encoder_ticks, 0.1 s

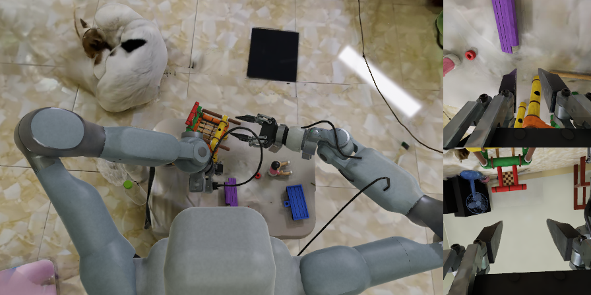R joints 18 15 -69 114 -104 -6 31, 439 -55 294, 31 94 -18, -95 32 6, 56. L joints -59 -67 105 -122 -1 -3 38, 342 9 115, 11 -21 -97, 6 98 -21, 26. Camera -4 -2 1285, 35 -1 -94, -1 -100 0
2254,2214,1262,3345,870,1983,2400,56,1375,1291,3248,666,2039,2017,2481,26

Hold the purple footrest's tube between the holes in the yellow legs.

2254,2214,1262,3345,870,1983,2400,57,1462,1248,3242,685,2007,2072,2456,27
